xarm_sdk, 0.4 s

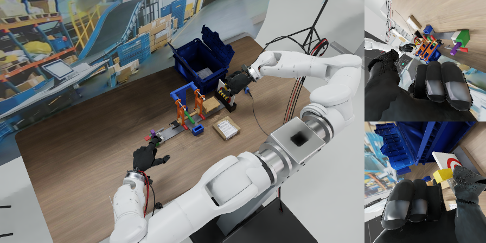R 456 -241 148, 49 -3 -87, -9 -100 -2, 34, tips -18 -117 192, -13 -169 192, -19 -128 102, 4 -122 105, 16 -120 95. L 317 253 216, -13 -94 -33, 98 -17 8, 64, tips -37 96 196, -36 178 201, -21 118 118, -1 114 120, 10 115 110. Camera -109 453 1187, 43 -31 -85, -58 -81 0
right.set_servo_cartesian([456.2, -240.8, 147.6, -178.9, -29.5, -5.5])
right.set_gripper_position(311)
right.move_thumb(-18.2, -117.5, 191.9)
right.move_index(-13.4, -168.9, 192.2)
right.move_middle(-18.9, -127.6, 102.1)
right.move_ring(4.1, -121.5, 104.9)
right.move_little(16.3, -120.1, 94.8)
left.set_servo_cartesian([317.3, 252.9, 216.4, 165.7, 70.2, 67.0])
left.set_gripper_position(577)
left.move_thumb(-36.7, 96.2, 196.4)
left.move_index(-35.6, 178.1, 201.3)
left.move_middle(-20.7, 118.3, 118.5)
left.move_ring(-1.5, 113.7, 120.0)
left.move_little(9.8, 114.9, 110.2)

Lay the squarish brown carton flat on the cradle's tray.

right.set_servo_cartesian([454.9, -240.9, 153.8, -178.9, -29.7, -5.5])
right.set_gripper_position(334)
left.set_servo_cartesian([317.3, 252.9, 216.3, 165.7, 70.3, 67.0])
left.set_gripper_position(600)
left.move_ring(-1.4, 113.7, 120.1)
left.move_little(9.8, 114.9, 110.3)
